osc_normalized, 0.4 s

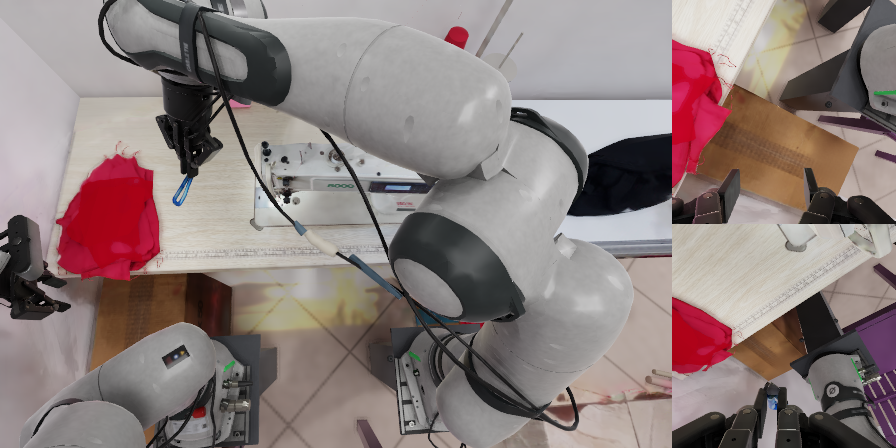R 375 242 321, -49 24 -84, -57 -81 10, 14. L 168 526 183, -17 -22 -96, -86 -44 25, 56. Camera 67 8 919, 30 -6 -95, -5 -100 5

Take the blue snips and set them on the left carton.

[-0.427, 0.455, -0.256, 0.020, 0.165, -0.246, 1.00, -0.017, -0.008, 0.006, 0.001, 0.000, 0.016, -0.25]
